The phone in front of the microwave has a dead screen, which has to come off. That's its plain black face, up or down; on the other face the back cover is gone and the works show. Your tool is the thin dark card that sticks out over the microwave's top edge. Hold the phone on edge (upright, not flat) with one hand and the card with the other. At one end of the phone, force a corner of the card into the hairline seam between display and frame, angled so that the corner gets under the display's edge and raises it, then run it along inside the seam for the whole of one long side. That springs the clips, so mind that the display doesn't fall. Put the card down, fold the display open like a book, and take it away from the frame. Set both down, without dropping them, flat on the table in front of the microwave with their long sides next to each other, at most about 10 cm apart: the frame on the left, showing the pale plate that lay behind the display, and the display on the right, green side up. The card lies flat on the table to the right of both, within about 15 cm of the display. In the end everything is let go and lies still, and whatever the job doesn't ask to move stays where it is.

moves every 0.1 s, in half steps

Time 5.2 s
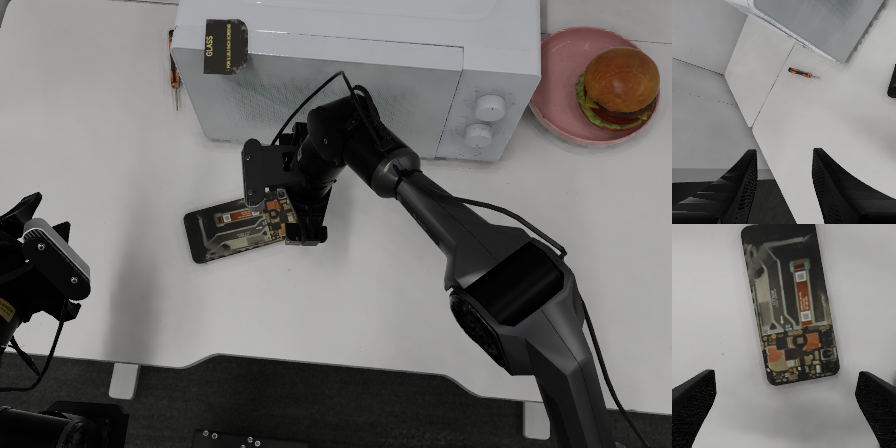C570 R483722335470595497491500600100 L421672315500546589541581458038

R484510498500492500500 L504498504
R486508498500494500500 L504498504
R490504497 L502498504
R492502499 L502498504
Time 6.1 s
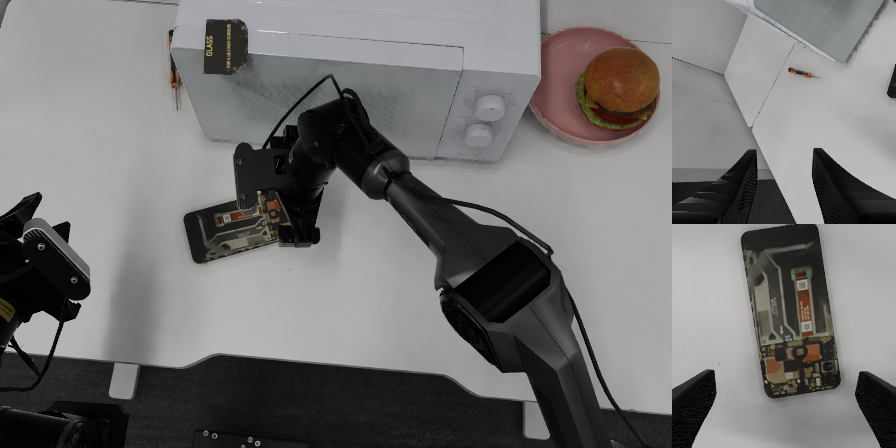C570 R481723335470595497489500599100 L421672315500546589541581458038

L502498504
L502498504
L504498504
L504498504
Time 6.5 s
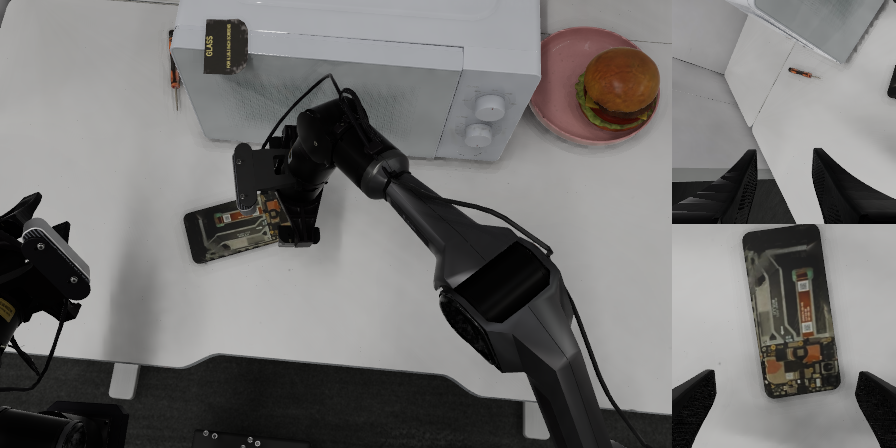C570 R481723335470595497488500599100 L421672315500546589542581458038

L502498504
L504498504
L504498504
L502498504
R493512505498500502500 L504498504
R483526508496500502500 L502498504
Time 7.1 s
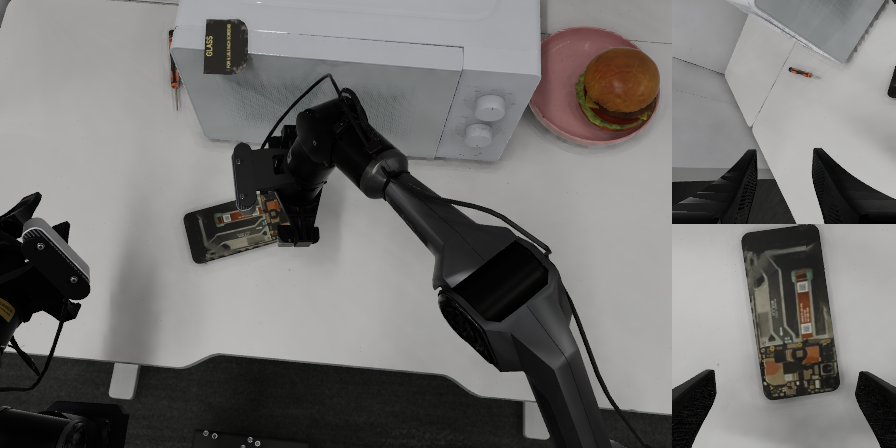C570 R481723335470595497488500599100 L421672315500546589541581458038

R475540511494502503500 L504498504
R475544511494502501500 L504498504
R477538509494504501500 L504498504
R482532504 L502498504
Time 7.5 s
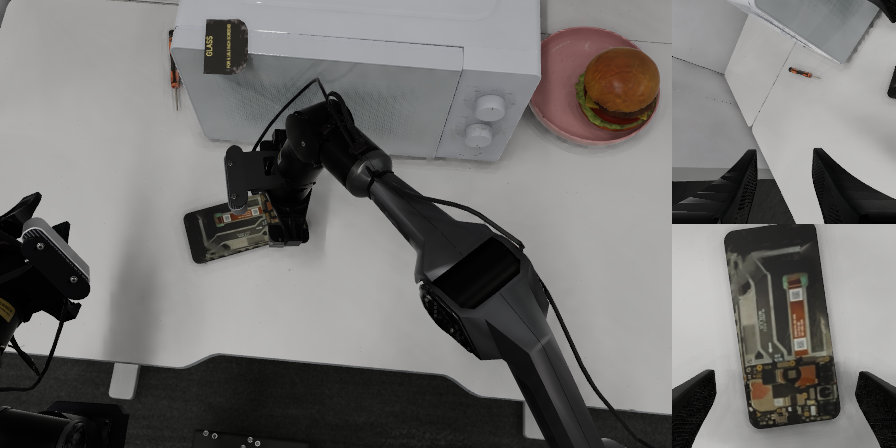C570 R477731337469595494487502599100 L421672315500546589542580458038

R486524502 L504500504
R490516501 L502498504
R490514501 L504498504
R490512503 L504498504
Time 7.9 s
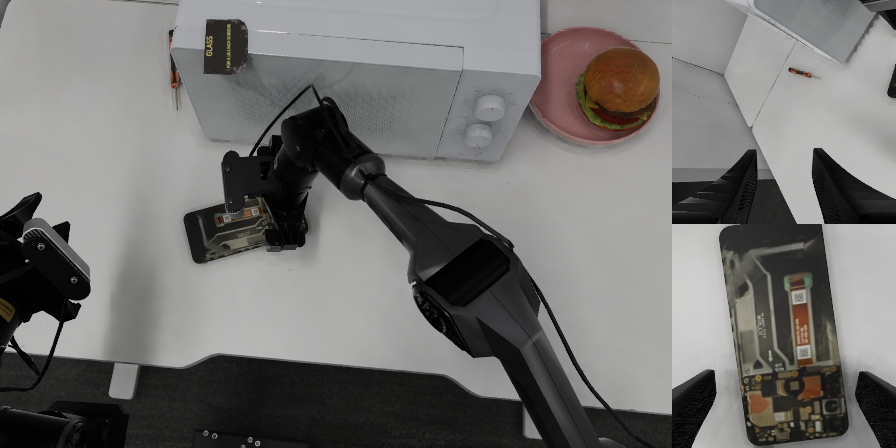C570 R475735336470595493487504599100 L421672315500546589541581458038

R490514501 L504498504
R492510503 L502498504
R492510503 L504498504
R491512505 L502498504
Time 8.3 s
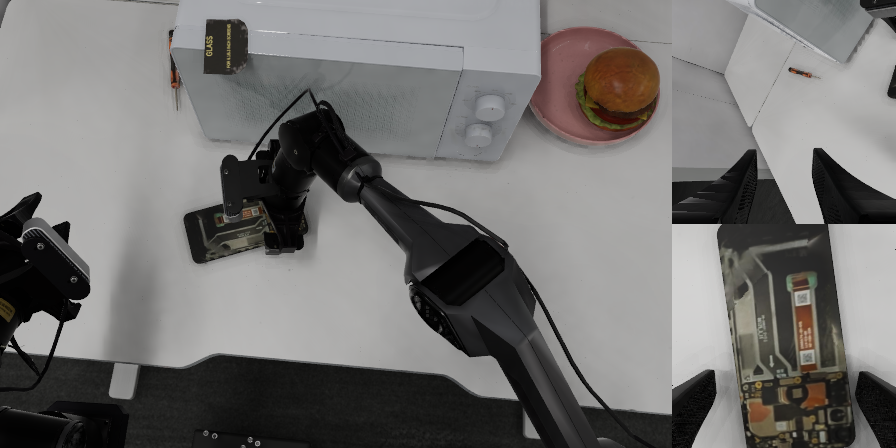C570 R475737336470595492487504599100 L421672315500546589542580458038

R493508505 L502498504
R493504505 L502498504
R495498505 L504498504
R496498504 L504498504
R496498504 L504498504
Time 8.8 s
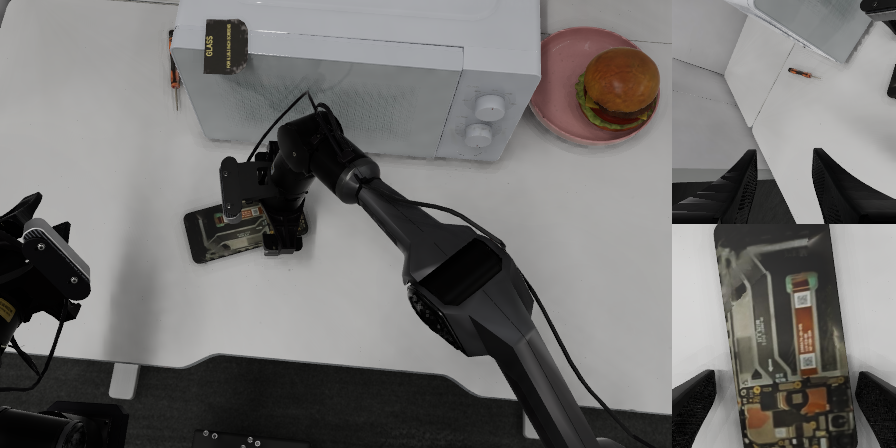C570 R474738336470595492487504599100 L421672315500546589541581458038

R496498504 L502498504
R496498504 L502498504
R496498504 L502498504
R496498504 L502498504
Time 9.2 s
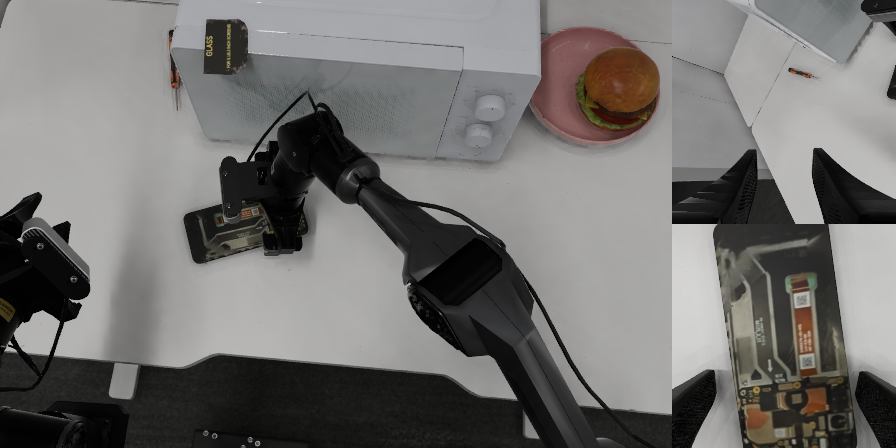C570 R474738336470595492487504599100 L421672315500546589542580458038

R496498504 L502498504
R496498504 L504498504
R496498504 L504498504
R496498504 L502498504
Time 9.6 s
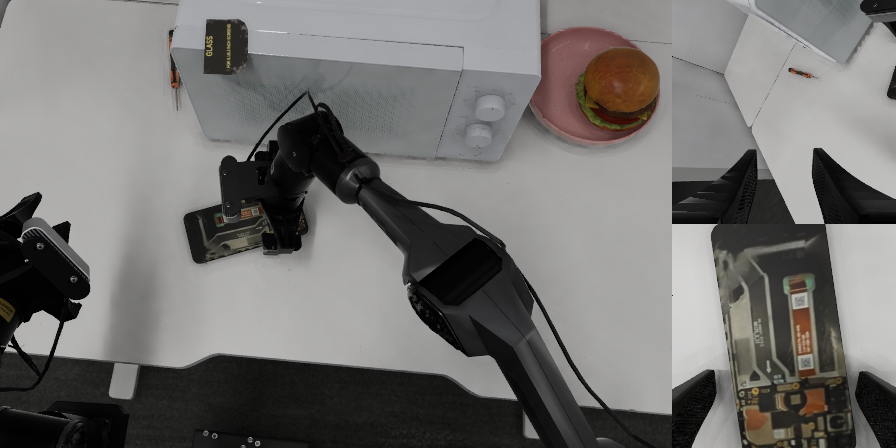C570 R474738336470595493488504599100 L421672315500546589542580458038

L502498504
L502498504
L502498504
L504498504
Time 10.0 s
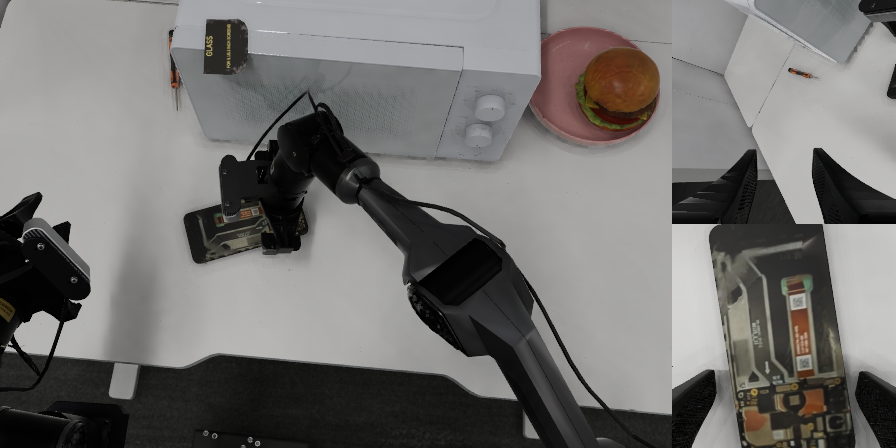C570 R474738336469595493489504599100 L421672315501546589541581458038

L502498504
R500500500500500500471 L502498504
R500500500500500500471 L502498504
R500500500500500500484 L502498504
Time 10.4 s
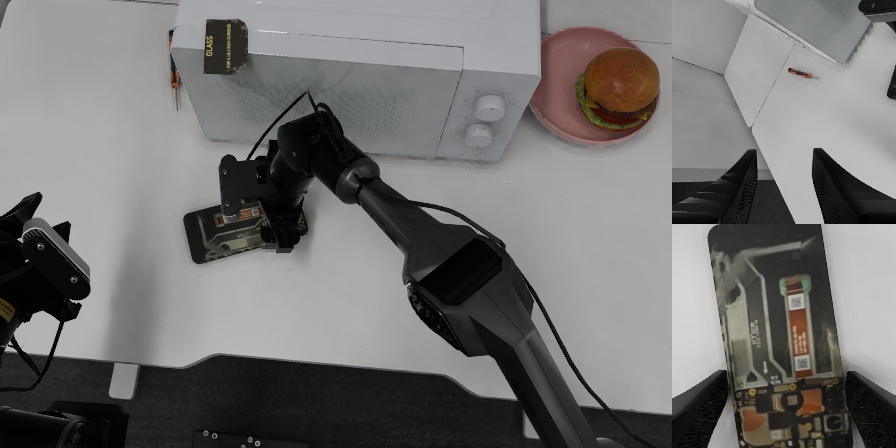C570 R474738336469595493489504599083 L421672315501546589542580458038

R500500500500500500488 L502498504
R500500500500500500489 L502500504
R500500500500500500489 L502498504
L502498504
L502500504
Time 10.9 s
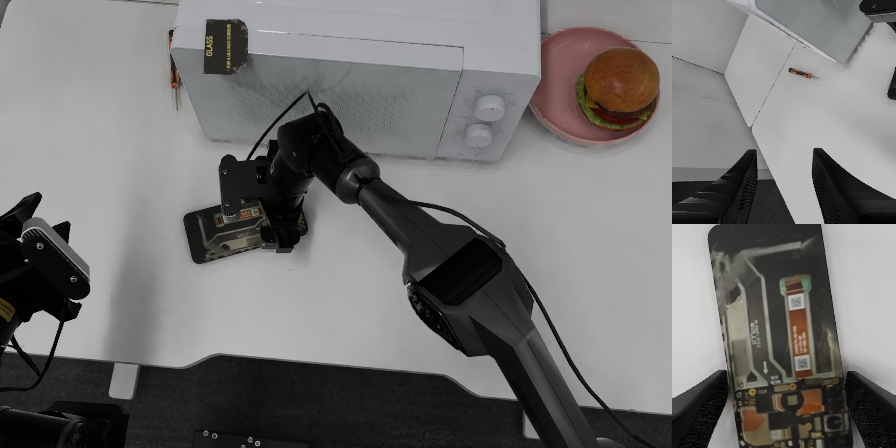C570 R474738336469595493489504599083 L421672315500546589542580458038

L505500505500502500500
L505498507
R504492498 L517494524507508507500
R505484495 L529488539512516513500
R511468489 L547484555518526516500
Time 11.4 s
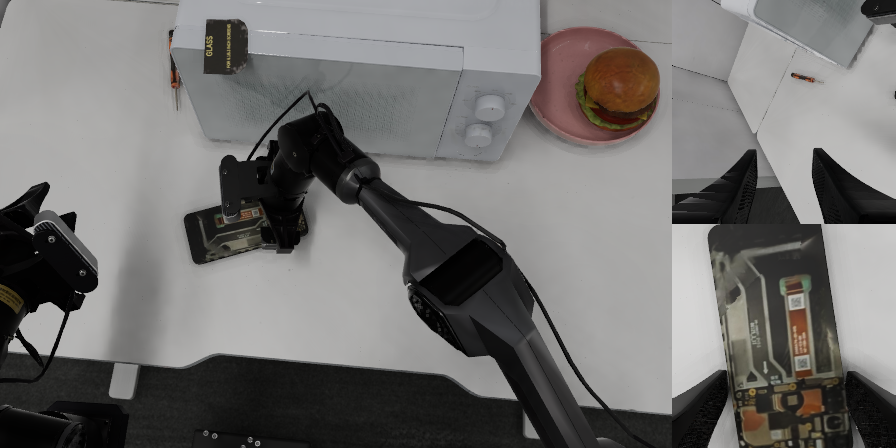C570 R474738336470595492489504599083 L423672319503544590536583458038

R516450486 L560484562520532518500
R513452490 L550488547516526514500
R531444490499502506490 L557492540516528514500
R553442488497506508490 L565494539516532516500
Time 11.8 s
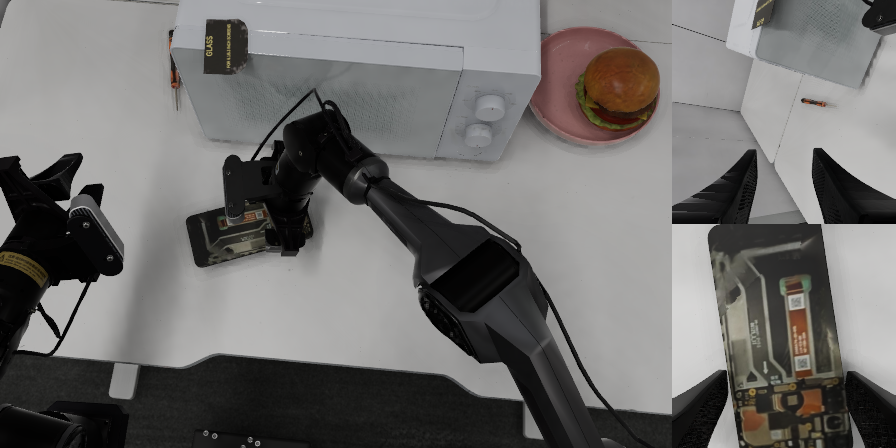C570 R477732332469595491489506599083 L430671326513537592523589461038

R545452491497504506490 L554496528514526513500
R554452498499506510490 L555498522511526511500
R562454493497508512490 L561502519512528513500
R563456489495508513490 L560506517512530513500
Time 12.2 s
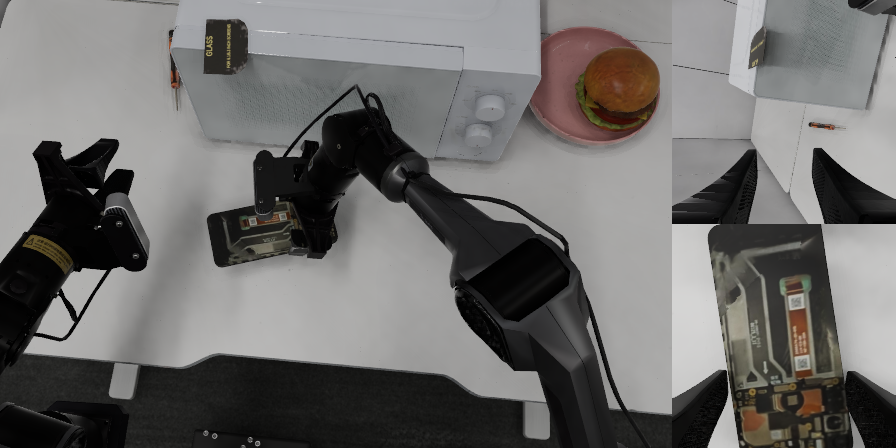C570 R486726330465593489494510599083 L438671331524533591511593464038

R567456486497508512490 L564506513512532513500
R570454480497510512490 L567510506510534513500
R566458478497508512490 L565512503507532511500
R565462474499510512490 L564514499507532509500
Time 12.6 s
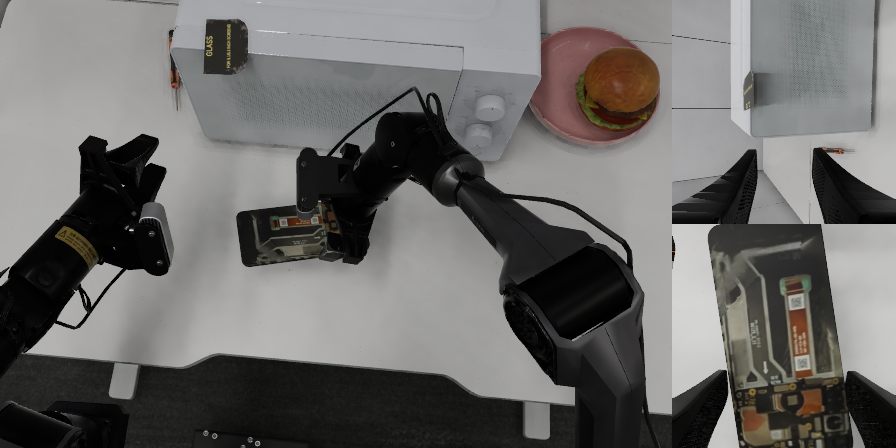C570 R497720326459590488500513599083 L447674332537531588496595468038

R567464468500512514490 L568518494505534509500
R561468467499512512490 L563516491505530507500
R560470463499512512490 L563518487503532508500
R563474456501514512490 L562522483505534509500
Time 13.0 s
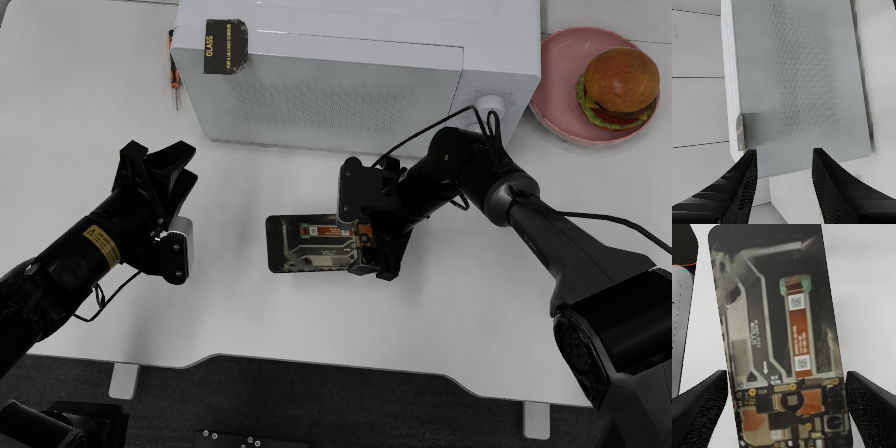C570 R507717319453588490507515599083 L455677332549532581485595472038

R557478457501512512490 L558520481503532510500
R557480453501514512490 L560524475503534510500
R556482447501516512490 L563528469503536512500
R545486456501512508490 L553524474503530508500
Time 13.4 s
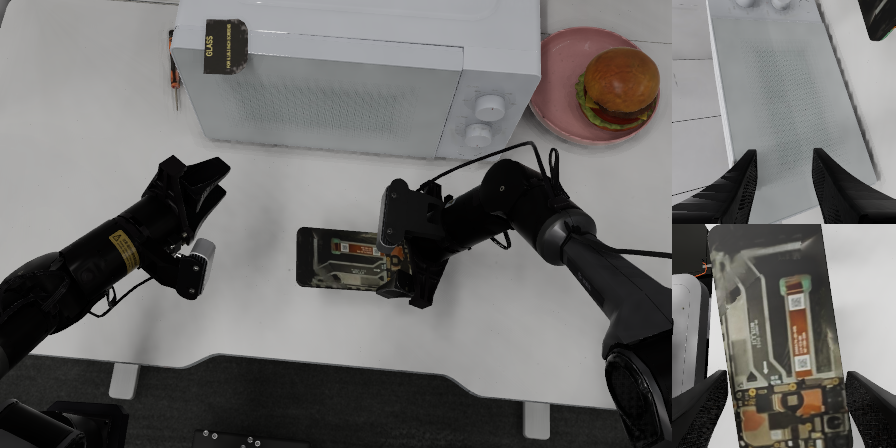C570 R516714311447585494515516597083 L464681329561534572475594477038

R542490459501512508490 L554530465501534512500
R541492457501512508490 L557536457502540514500
R536494460503510508490 L560542447502546516500
R526496467503508506490 L560544443502548516500
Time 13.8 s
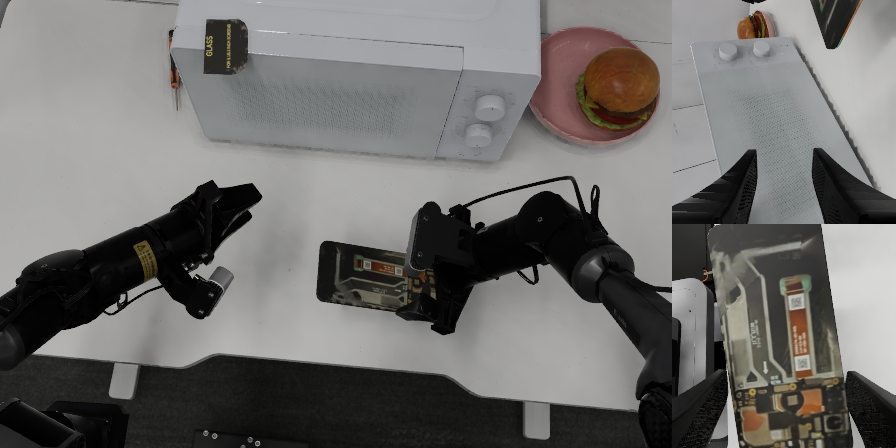C570 R521714305445583497521517596083 L470686324570538560464592484038

R514496480502504504490 L543530457499532510500
R509494489 L535528458499530508500
R505494493 L529526458499528508500
R505494493 L529528458499528508500
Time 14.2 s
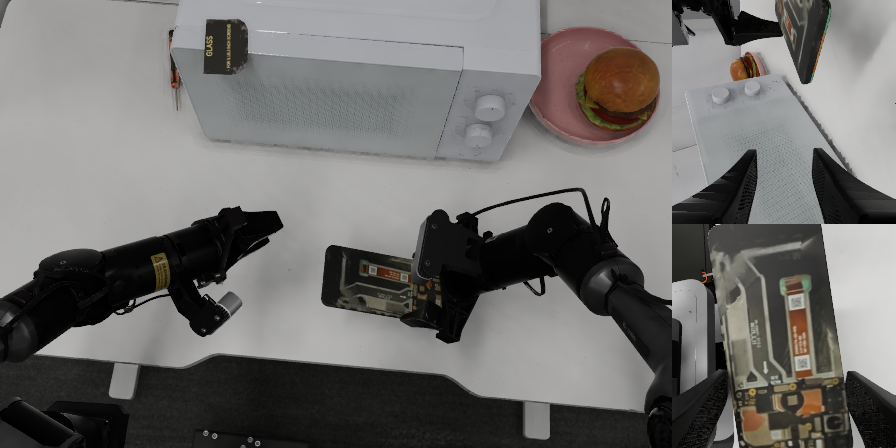C570 R523714303444583499523517596083 L476691318578543546456589493038

R503496494 L526526461499526508500
R504496496 L520522467499522506500
R504494496 L517518472499518506500
R502494496 L515514474498514504500
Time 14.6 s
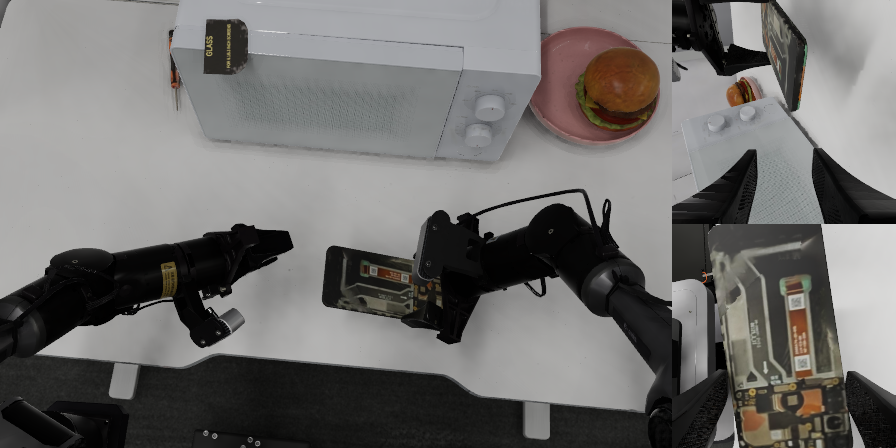C570 R523714303444583499523517596083 L478694314581546537452588497038

R502496496 L512510481498512502500
R502496496 L512510482498510502500
R502496496 L512512481498512502500
R502496496 L512512481498512502500
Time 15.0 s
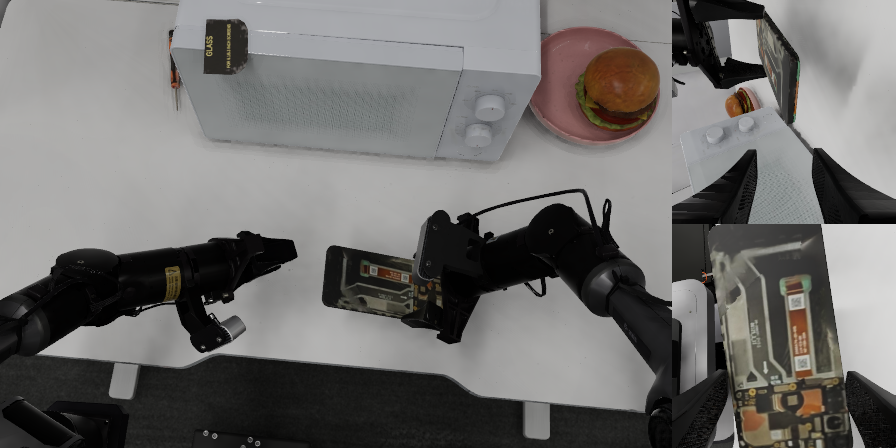C570 R523714303444583499523517596083 L479695312582547534451587499038

R502496496 L510510483498510502500
R502496496 L509506487498508502500
R502496496 L507504491
R500498496 L505502493
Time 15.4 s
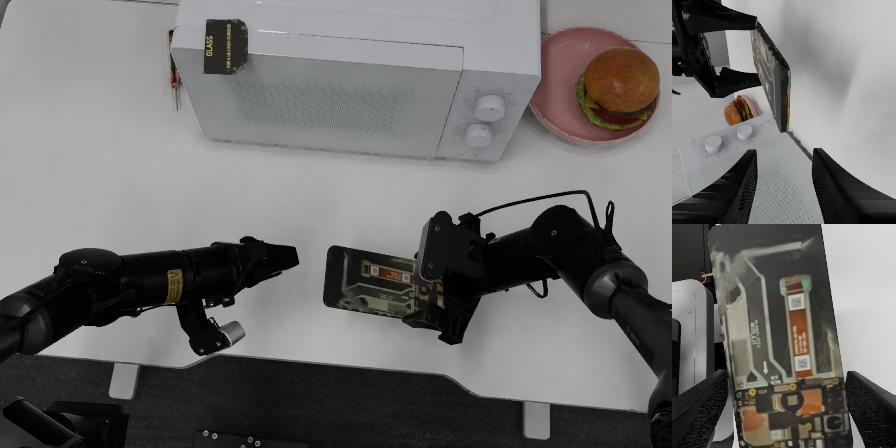C570 R523713303444583500523516596083 L480696310582548530449586501038

L505500495
L505500495
L506500497
L506500497
L506500497
L506498497
L506498497
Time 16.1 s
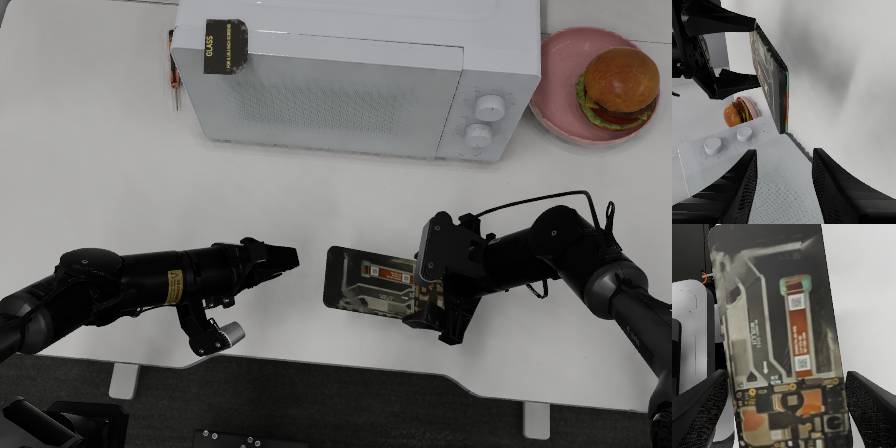C570 R523713302443582500523516596083 L480697310582548530449586501038

L506498497
L506498497
L506498497
L506498497
L513504494501496492500
L519510492502492486500
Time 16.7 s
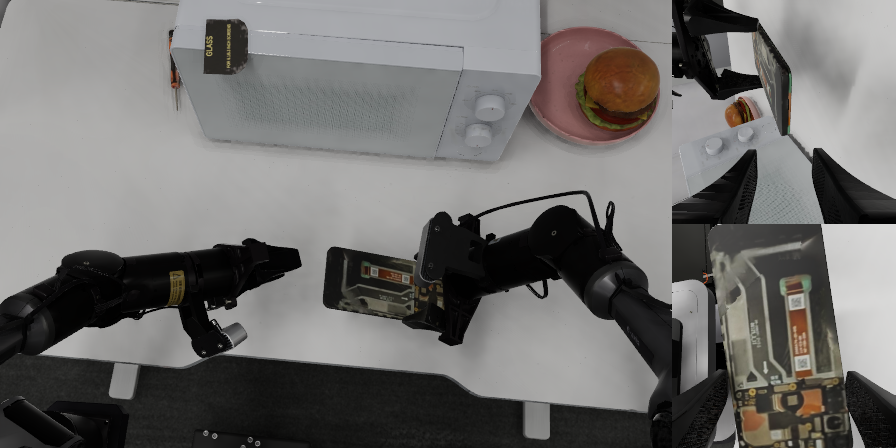C570 R523713302443582499523517596083 L480697310583548530450586501038

L527520489503486477500
L533524488504480469500
L535524492506478467500
L534522496508476467500
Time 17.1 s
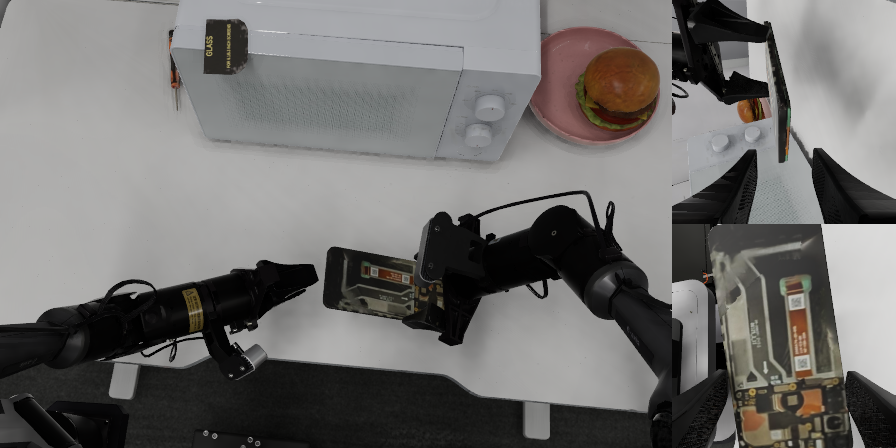C570 R523713302443582499523517596083 L487703306586534538465593497038

L537516508507480475500
L536510516506486483500
L526504515505492491500
L526500515504498496500
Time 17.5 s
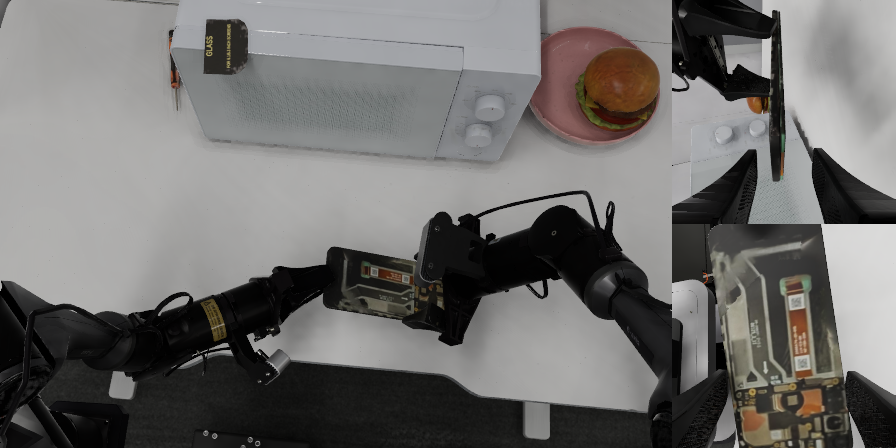C570 R523713302443582499523517596083 L492706307585526545472596497038

L528498513
L528500513
L523502511
L517502508
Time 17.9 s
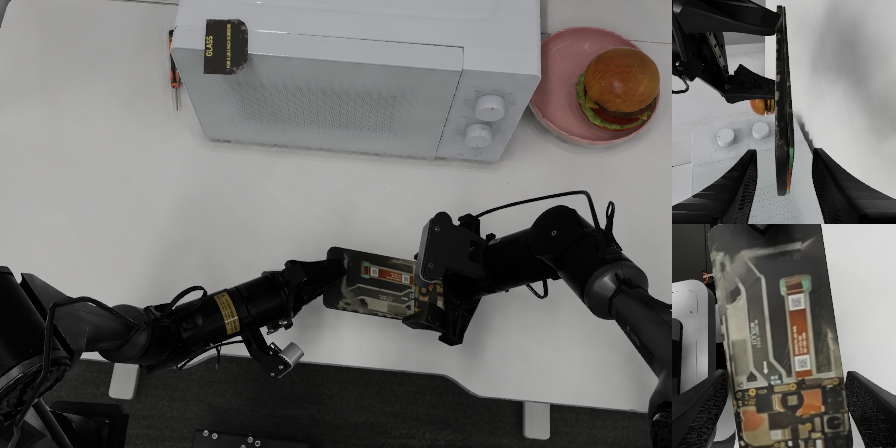C570 R523713302443582499523517596083 L496706309586525545473596498038

L515504506
L517504506
L517506506
L517504506
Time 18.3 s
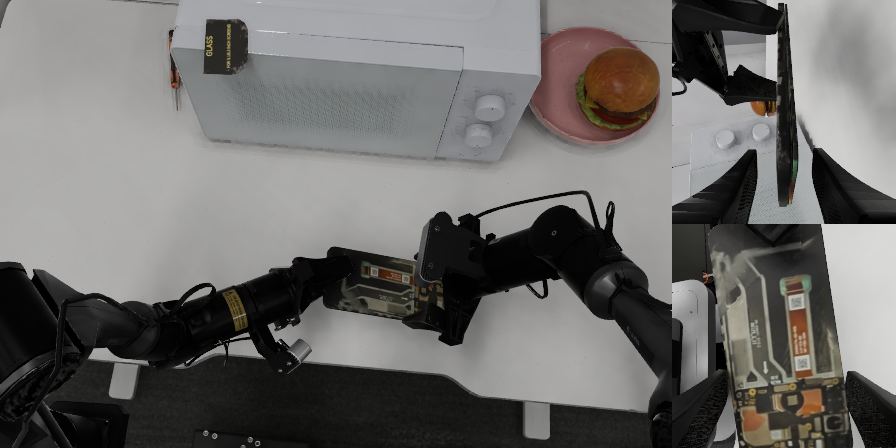C570 R523713302443582499523517596083 L498707310586524545474596498038

L511504505
L506502501
L504502502
L504502500
L504502500
L504502500
L504502500
hold
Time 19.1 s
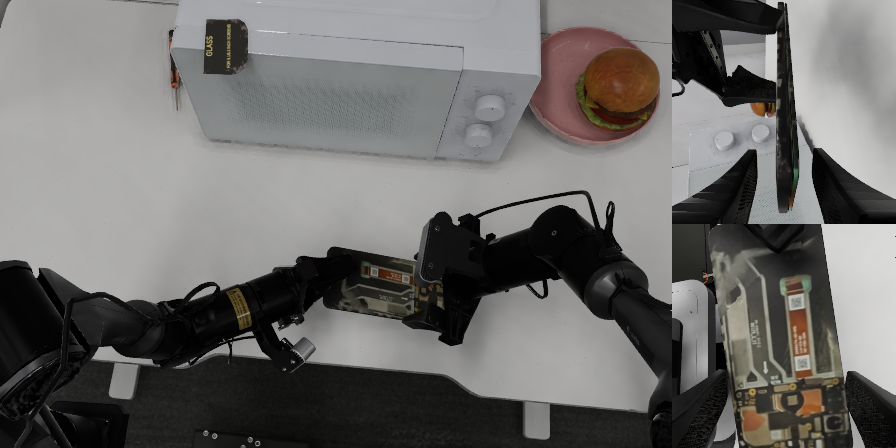C570 R523713302443582499523517596083 L499707311586525545474596498038

hold
hold
hold
L500500502500500500467
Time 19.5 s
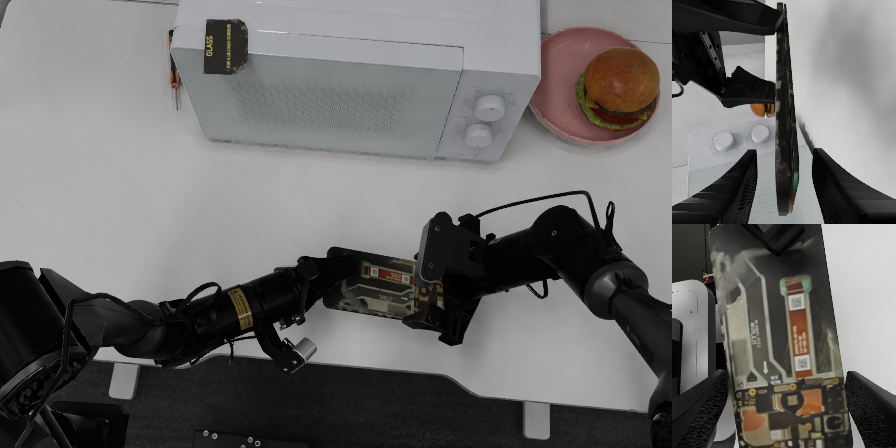C570 R523713302443582499523517596083 L499707311586525545473596498030

L500500500500500500467
L500500500500500500483
hold
hold
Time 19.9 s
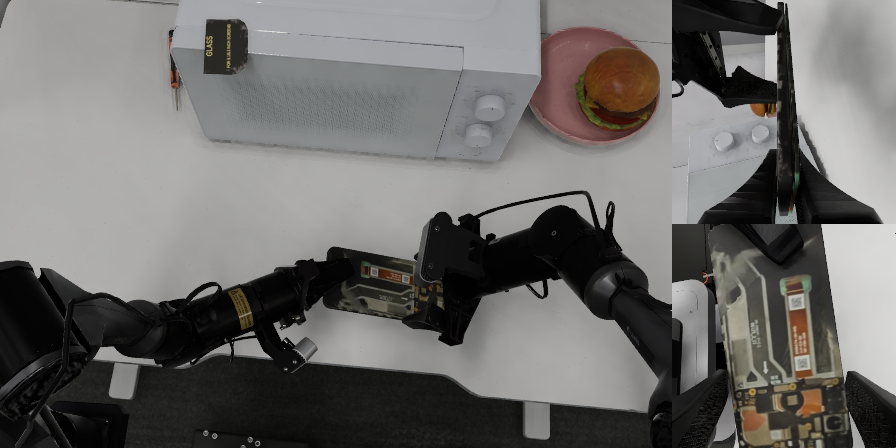C570 R523713302443582499523517596083 L499707311586525545473596498009

hold
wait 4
R500500500500500500517
R500500500500500500517
R500500500500500500511
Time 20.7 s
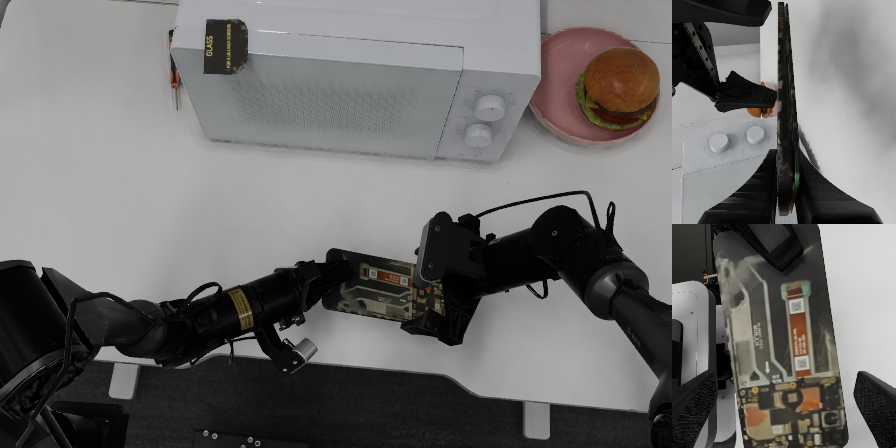C570 R523713302443582499523517596098 L499709311585527545471596497009

L502490502
L502488502
L502490502
R502500502 L502490502
R504498502 L502490502
R516482500 L502490502
R526466501 L502490502
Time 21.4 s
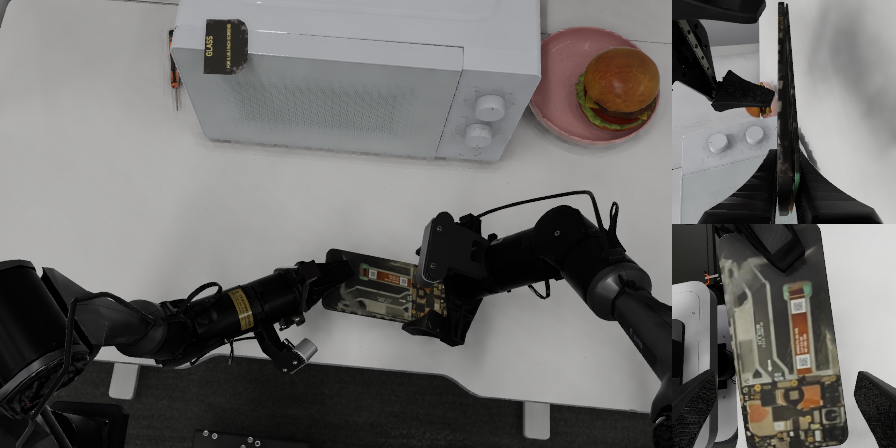C570 R523712302443582499522517596098 L499709311585527545471596497009

R535450506502504500500 L502490502
R536442512502508500500 L502490502
R518446530506522499500 L500492502
R499452546510532501500 L500494500
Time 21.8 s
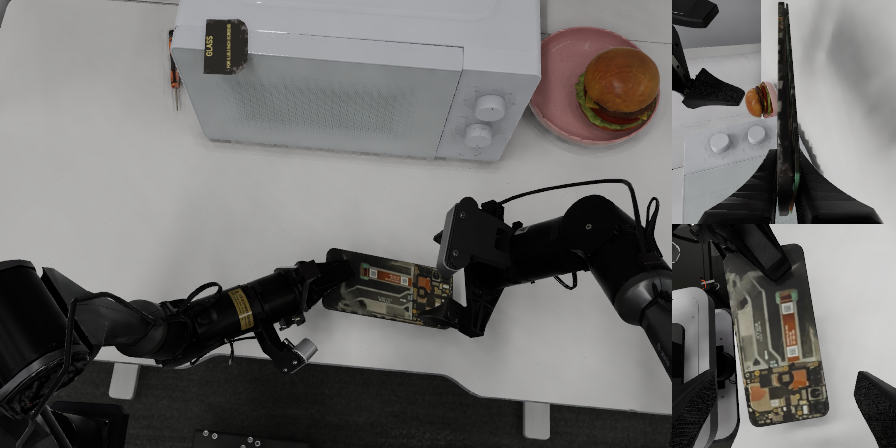C570 R527703304442581504528515595098 L499708311585526545472596498009

R483456560512542503500 L500494502495496495500
R476456569515546506500 L500496504489492493500
R470448572515550510500 L501498506476484487500
R468444570516550514500 L501500508468480484500
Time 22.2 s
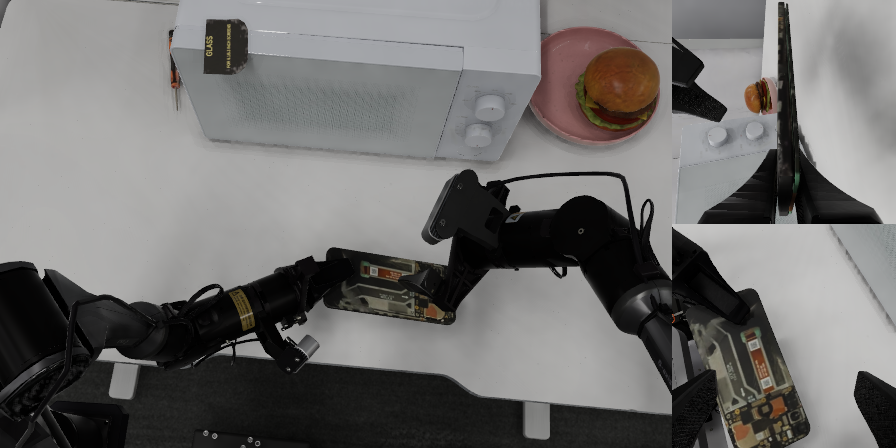C570 R523697312443580520545510589098 L499708311585526546475596492009

R467438566514550520500 L501500510463476480500
R467434564515548524500 L501502512459474481500
R467430562513546527500 L501504510459474481500
R467428558513544529500 L501508510457474481500
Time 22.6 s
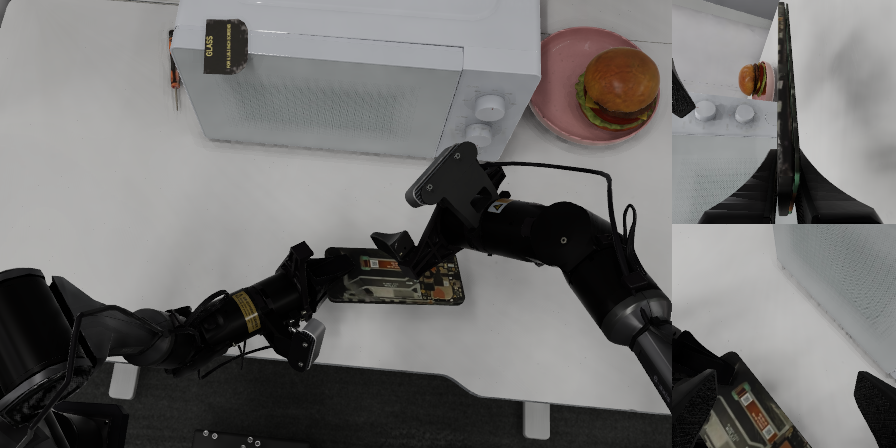C570 R516689321442572539565510576098 L499708312580527553488595470009

R468428554510544533500 L501508508459472479500
R470428552510542535500 L501508508459472479500
R471428548508542537500 L501510506459472479500
R471426546506540538500 L499514506459474481500
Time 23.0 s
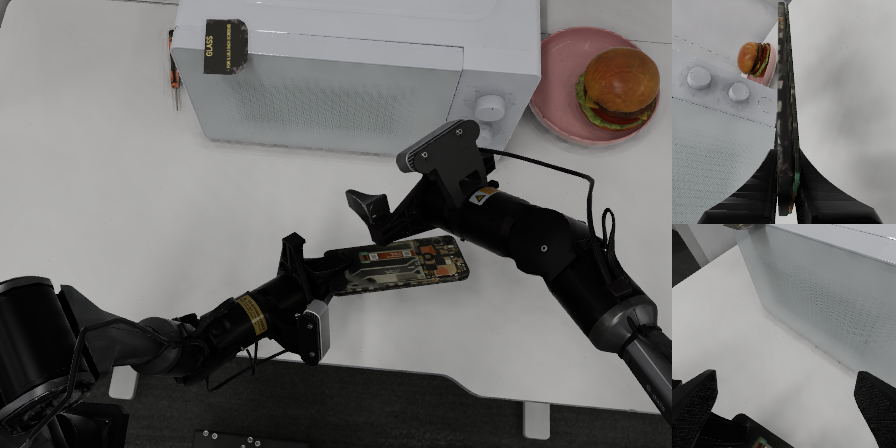C570 R508679329442560554577520561098 L500709312575530559505586450009

R471428544505538540500 L498518504459474481500
R471430542505536542500 L498520502459474479500
R472436539505534542500 L498522500459472479500
R474440539503532542500 L498522498459472479500
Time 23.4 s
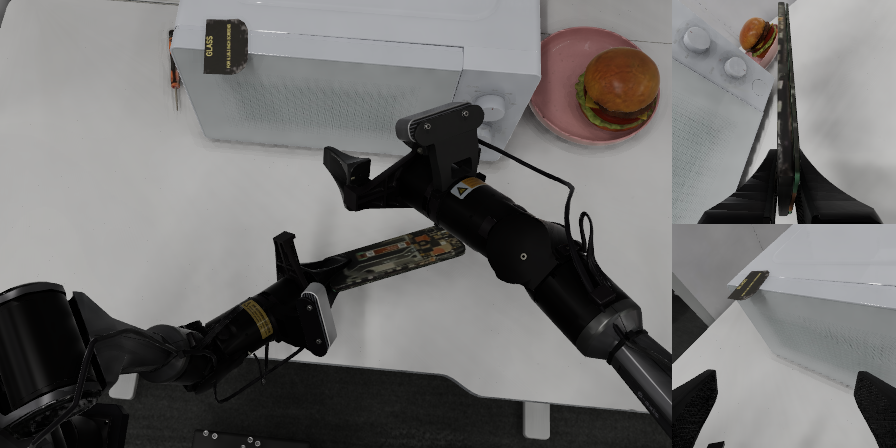C570 R501667335441545567581539544098 L500711312569535564526570434009

R470452536499532542500 L496522498459472481500
R465462532497530543500 L496524496459472481500
R465466532497530545500 L496526496461472478500
R470466534497528545500 L495528495461472478500
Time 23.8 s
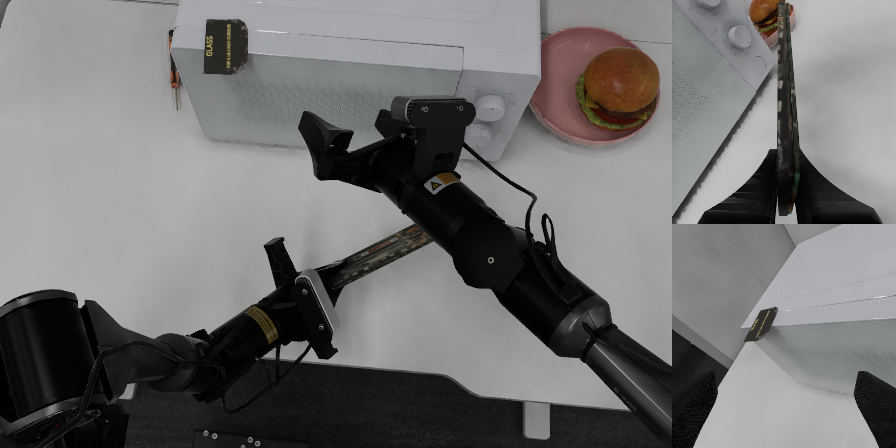C570 R494660339444534575575558530098 L499714312563541566544551427009

R469468532497526547500 L495528493461472478500
R465470528497524545500 L495528493461470480500
R463474524497524545500 L495530491463470480500
R460478523497524545500 L493532489463470480500
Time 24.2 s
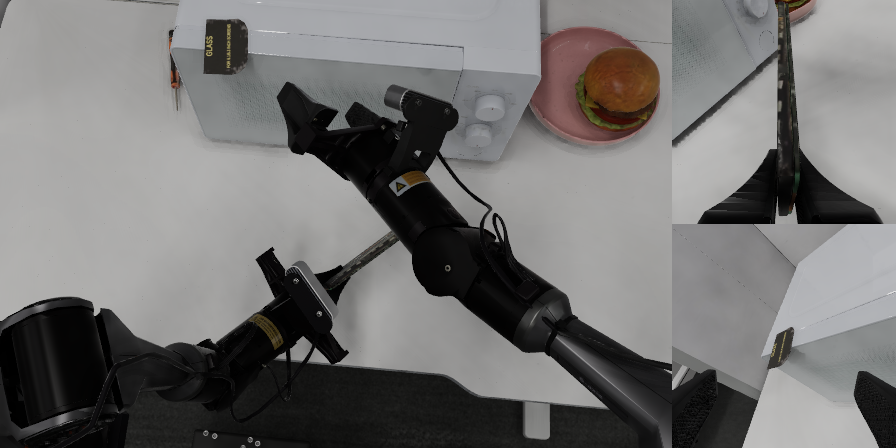C570 R488656343446524581562576519098 L499717311556547568562530428009

R460486521495524547500 L490532487463470480500
R460492519495522547500 L490532487463468480500
R459498513496522549500 L493534489470472481500
R457500511496520549500 L495536489474476485500
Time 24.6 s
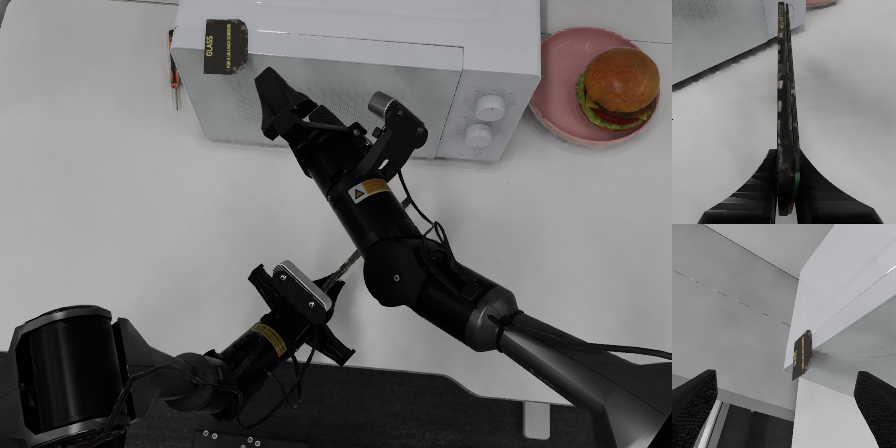C570 R481655345451515586543590508098 L497721309550553568576510436009

R454504505496520549500 L497536492483486490500
R456508503496518549500 L500534496491492495500
R470504501500514534500 L502522498
R476504501501512530500 L506516497
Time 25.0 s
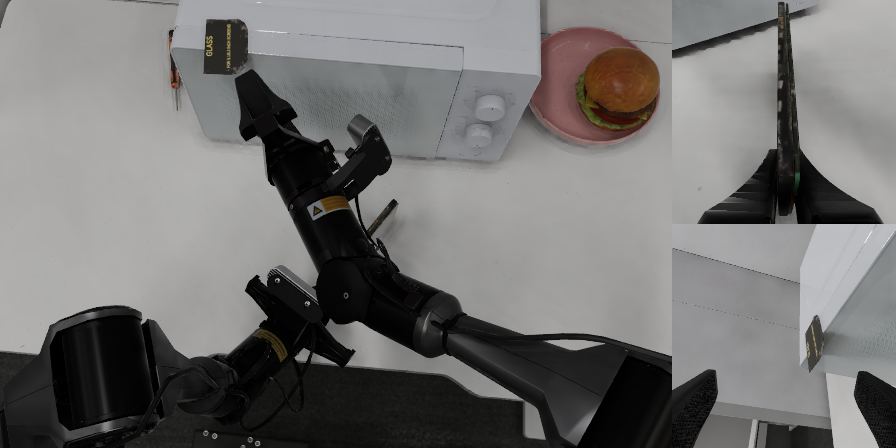C570 R474657345456509589522597501098 L496727309547556568580505441009

R480502498503510526500 L508514497
R479502496503508526500 L506514499
R481502496503508524500 L506512499
R486498498502506518500 L508508497
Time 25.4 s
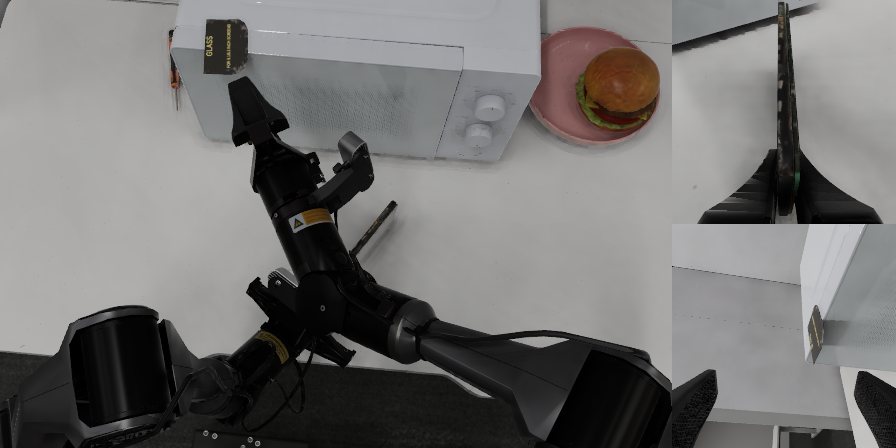C570 R471659344458505591510599500098 L496729309547556569581504441009

R488496499504506516500 L506508497
R488498499504506514500 L504510498
R488500497504506516500 L504512496
R486502498504506516500 L504514496
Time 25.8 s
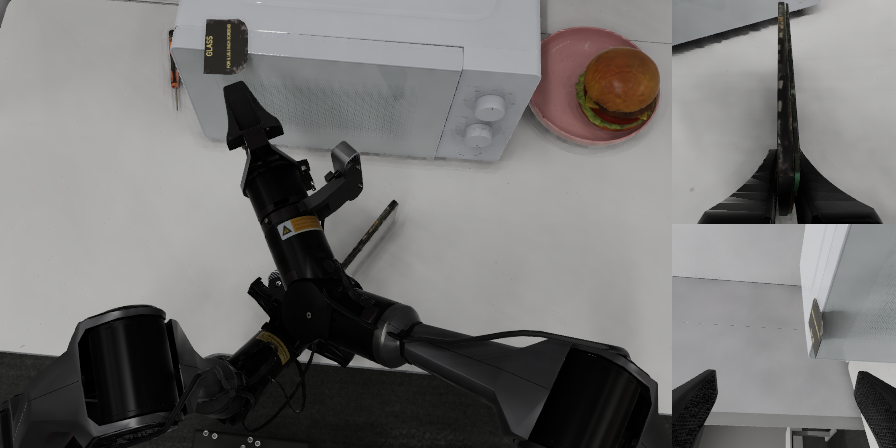C570 R469660344460502592503600499098 L497729309547554569581504441009

R490498499503504512500 L504512496
R494496501503504508500 L501510494
R498492502504504504500 L501510494
R500492502504504504500 L501510494
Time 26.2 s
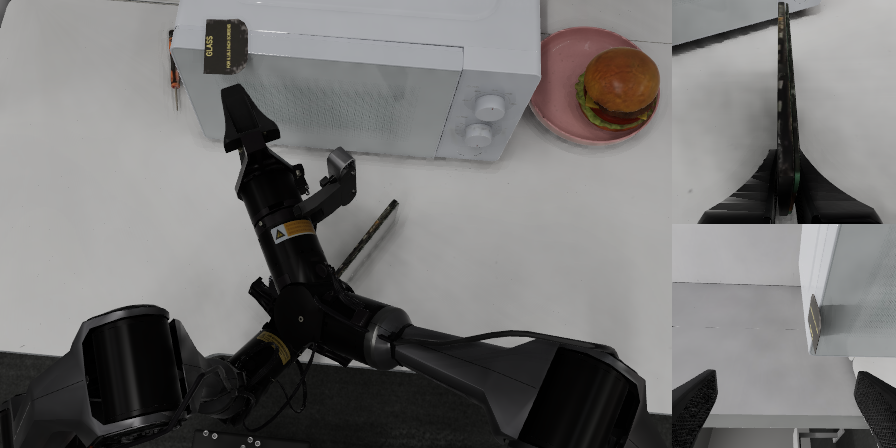C570 R468660343461502592500600498098 L497729309548554569581504441009

R500492502504502502500 L501510494
R500494502 L501510494
R498494502 L501510494
R498494502 L499510494
R500494502 L499510494
